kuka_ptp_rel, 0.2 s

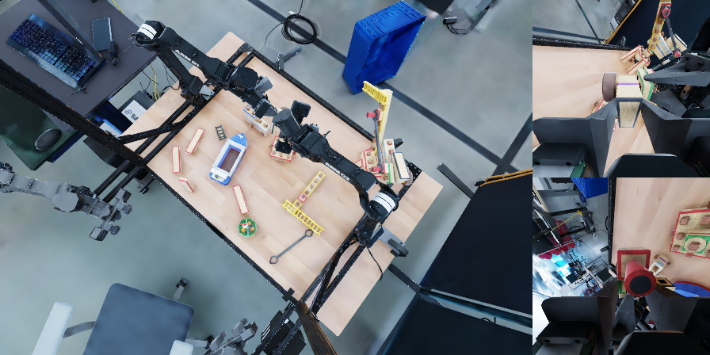R joints -2 106 90 -31 26 142, 113 34 215, 49 57 -66, -72 -17 -67, 31. L joints 17 70 42 -2 -2 -52, 110 91 203, 27 -82 -51, -48 -57 67, 31. Camera -271 -193 1109, 18 16 -97, 65 -76 0

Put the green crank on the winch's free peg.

R: PTP_REL {A1 -0.42, A2 -0.01, A3 -1.58, A4 2.68, A5 -0.57, A6 -0.72}
R: GRIP(0.0)
L: GRIP(0.0)
